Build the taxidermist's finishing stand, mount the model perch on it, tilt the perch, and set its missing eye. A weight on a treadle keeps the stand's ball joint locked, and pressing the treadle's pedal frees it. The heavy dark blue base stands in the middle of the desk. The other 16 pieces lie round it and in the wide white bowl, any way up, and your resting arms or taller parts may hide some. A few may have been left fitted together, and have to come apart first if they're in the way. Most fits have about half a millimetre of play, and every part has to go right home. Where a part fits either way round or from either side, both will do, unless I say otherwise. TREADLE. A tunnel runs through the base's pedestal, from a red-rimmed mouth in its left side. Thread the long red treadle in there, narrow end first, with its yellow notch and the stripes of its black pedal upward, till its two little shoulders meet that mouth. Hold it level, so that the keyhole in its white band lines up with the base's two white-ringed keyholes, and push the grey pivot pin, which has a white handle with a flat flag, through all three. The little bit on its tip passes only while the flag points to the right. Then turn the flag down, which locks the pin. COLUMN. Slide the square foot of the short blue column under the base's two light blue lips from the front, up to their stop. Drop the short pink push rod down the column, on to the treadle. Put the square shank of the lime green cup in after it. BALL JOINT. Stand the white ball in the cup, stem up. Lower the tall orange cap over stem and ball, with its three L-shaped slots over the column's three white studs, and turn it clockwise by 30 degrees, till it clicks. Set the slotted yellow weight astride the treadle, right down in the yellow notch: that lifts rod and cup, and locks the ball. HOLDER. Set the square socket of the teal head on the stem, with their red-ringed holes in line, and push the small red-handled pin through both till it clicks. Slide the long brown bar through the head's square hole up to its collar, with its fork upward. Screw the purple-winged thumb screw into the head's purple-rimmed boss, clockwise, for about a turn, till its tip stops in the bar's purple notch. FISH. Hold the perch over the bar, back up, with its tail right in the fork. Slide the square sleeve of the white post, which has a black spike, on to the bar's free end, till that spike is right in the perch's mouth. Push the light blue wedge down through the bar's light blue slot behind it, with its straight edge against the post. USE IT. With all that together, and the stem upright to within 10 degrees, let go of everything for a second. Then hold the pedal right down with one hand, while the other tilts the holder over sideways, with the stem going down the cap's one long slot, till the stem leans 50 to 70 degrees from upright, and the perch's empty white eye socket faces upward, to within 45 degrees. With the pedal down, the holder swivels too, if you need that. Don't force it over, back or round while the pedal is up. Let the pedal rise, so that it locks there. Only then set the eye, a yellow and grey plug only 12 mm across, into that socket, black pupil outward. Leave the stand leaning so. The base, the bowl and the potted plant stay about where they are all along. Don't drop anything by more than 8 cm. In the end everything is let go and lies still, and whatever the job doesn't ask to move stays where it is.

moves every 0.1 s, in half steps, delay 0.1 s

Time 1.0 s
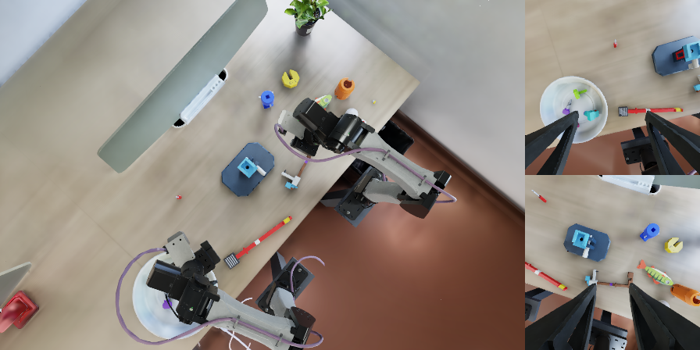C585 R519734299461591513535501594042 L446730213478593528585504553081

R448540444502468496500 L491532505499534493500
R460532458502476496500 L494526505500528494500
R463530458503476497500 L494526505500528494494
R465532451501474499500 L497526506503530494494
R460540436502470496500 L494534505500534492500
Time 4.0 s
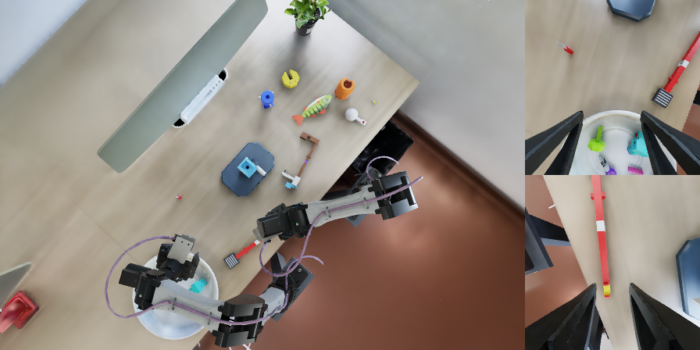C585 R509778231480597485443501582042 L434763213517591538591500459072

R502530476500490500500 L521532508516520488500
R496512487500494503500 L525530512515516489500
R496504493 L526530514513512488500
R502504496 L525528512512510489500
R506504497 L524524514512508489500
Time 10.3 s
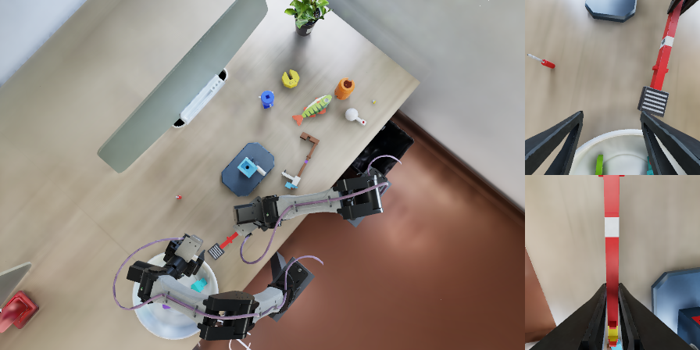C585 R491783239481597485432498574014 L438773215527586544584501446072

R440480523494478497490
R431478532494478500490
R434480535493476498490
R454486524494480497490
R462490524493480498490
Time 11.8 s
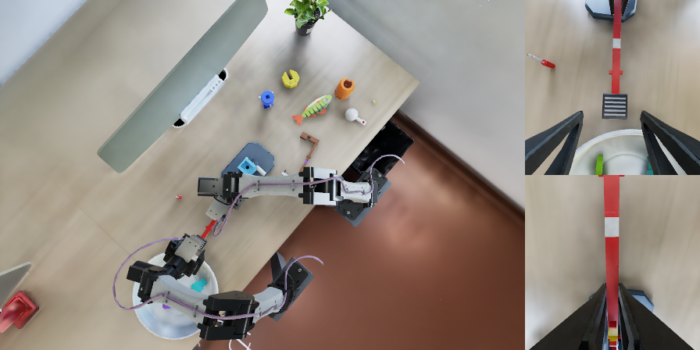C585 R466783254485597482416498554014 L438773215527586544584501446072

R488490511492494500490
R491490505492496500490
R494490503490496498490
R499490499490498498490
R500488497490498498490
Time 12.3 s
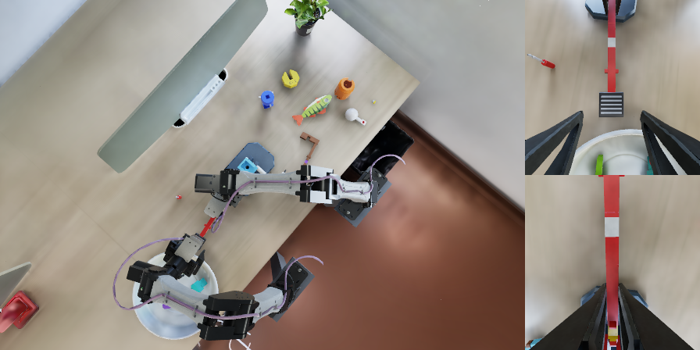C585 R464783256486597481415498552014 L438773215527586544584501446072

R501488499492498500490
R499488499492498500490
R497490500493500501490
R499492499
hold
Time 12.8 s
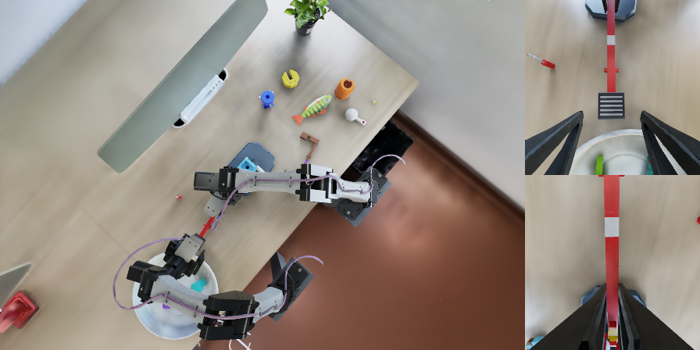C585 R464782256486597478414499552014 L438773215527586544584501446072

hold
hold
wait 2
L503514506
L504524513
L505530514501502501500
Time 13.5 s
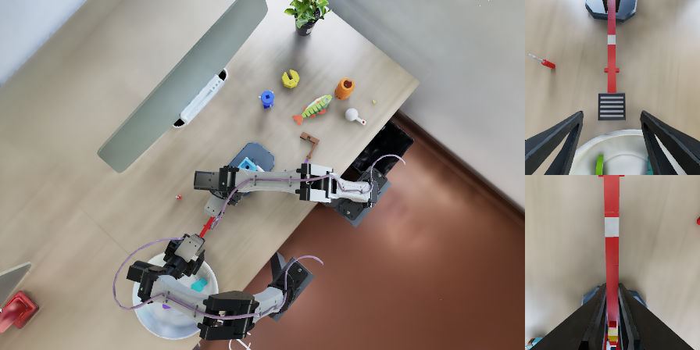C585 R464782256486596477414500552014 L438774216527586544584501446072

L507532513
L504530510
L504528510
L503522509
R499496501 L503522509
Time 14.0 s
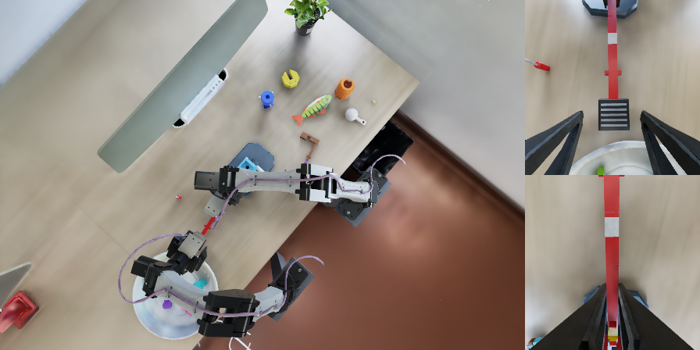C585 R465782256487596477414501552014 L439778218526586544584502445072

R499496501 L504524507
R496496501 L508526509
R496496501 L508526509
R496496501 L507522507
R496496501 L504518504
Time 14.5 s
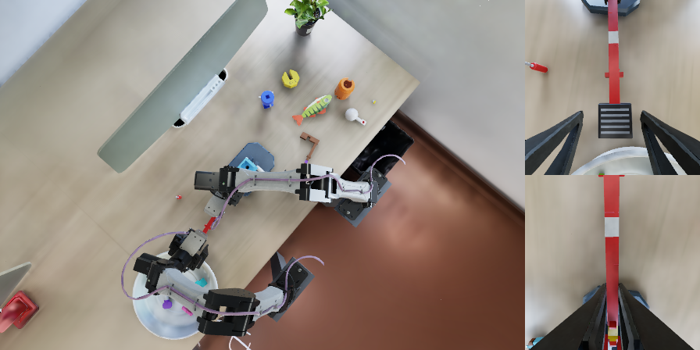C585 R465783256487596477414501552014 L440779219526586544584503445072

R496496501 L504516502
R496496501 L506516500500498494500
R496496501 L507516502500498494500
R497496500 L507514502500498494500
R497496500 L504510502
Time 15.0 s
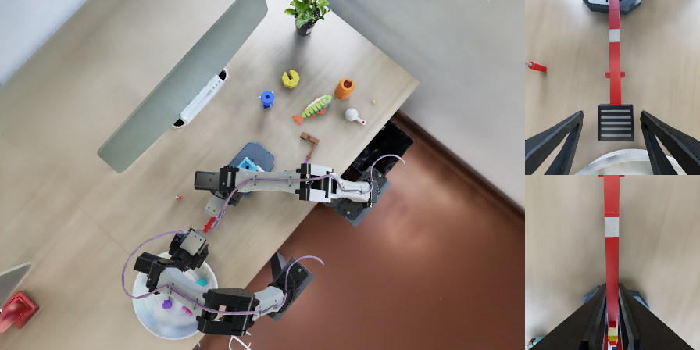C585 R465783256487596477414501552014 L440781219526586543584502446072

R496496501 L501504501
R497496503
R497496503
R497496500
hold
hold
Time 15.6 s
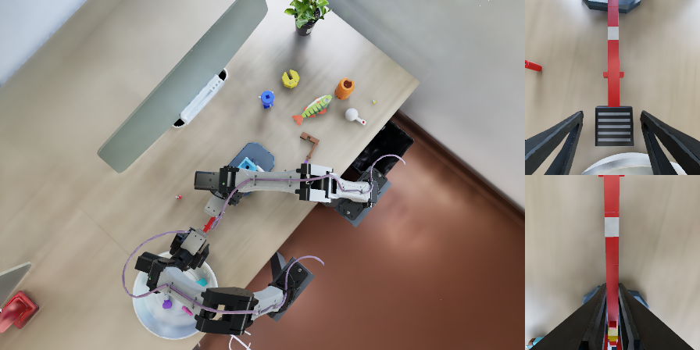C585 R465782256487596477414500552014 L440782219527586544584501446072

hold
hold
hold
L500498500500500500460
L500498500500500500460
L500498500500500500460
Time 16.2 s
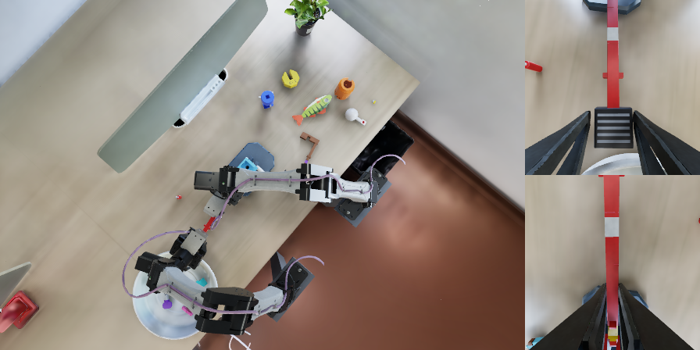C585 R464782256486596477415500552014 L440782219527586544584501446044

L500498500500500500460
L500498500500500500460
L500498500500500500460
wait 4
R501500501500498500521
R501500501500498500521
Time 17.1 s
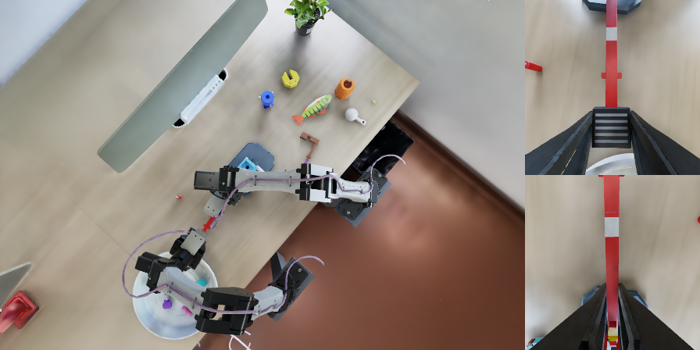C585 R464782256486596477415500552015 L440782219527586544584501446044

R500500500501500499517
hold
hold
R507506502
R507508502
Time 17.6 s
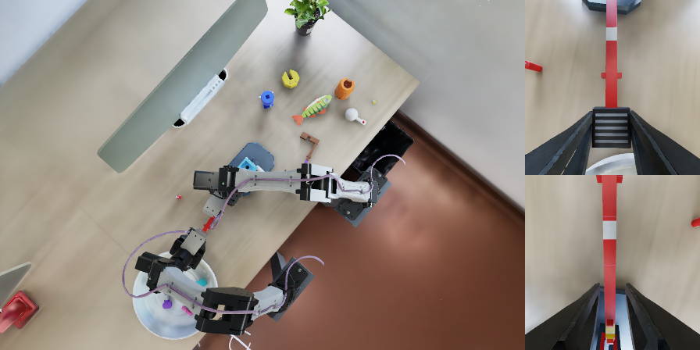C585 R463781256485596477414499551033 L440782219527586544584501446044

R507508502
R507508502
R504506502
R504506502
R504506502
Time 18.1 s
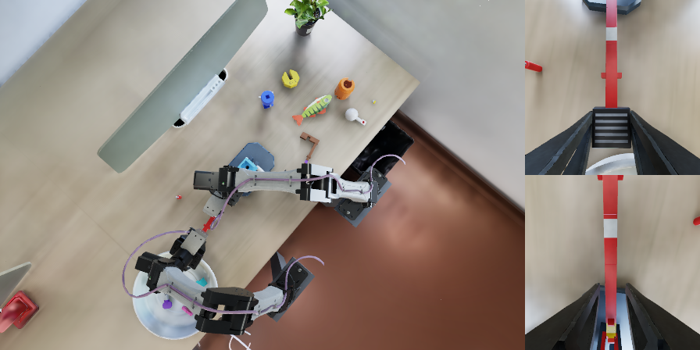C585 R464781256486596478414499552033 L440782219527586544584501446044

R503506500
R503506500
R504506499
R503506500
R501506499
R500502500
hold
